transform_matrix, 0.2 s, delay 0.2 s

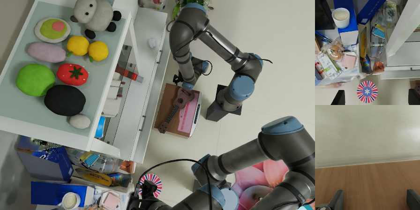R 278 -407 91, -12 34 -93, -99 3 14, 88. L 377 329 803, 46 -3 -89, -3 -100 2, 87. Camera 331 201 1658, 6 -26 -96, -97 -23 0
right matrix: -0.074 -0.990 -0.118 0.278 -0.941 0.031 0.338 -0.407 -0.331 0.136 -0.934 0.091; gripper: 0.088
left matrix: 0.889 -0.029 0.456 0.377 -0.017 -0.999 -0.030 0.329 0.457 0.019 -0.889 0.803; gripper: 0.087

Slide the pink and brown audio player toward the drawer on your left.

right matrix: -0.074 -0.990 -0.118 0.277 -0.940 0.030 0.341 -0.378 -0.334 0.137 -0.933 0.091
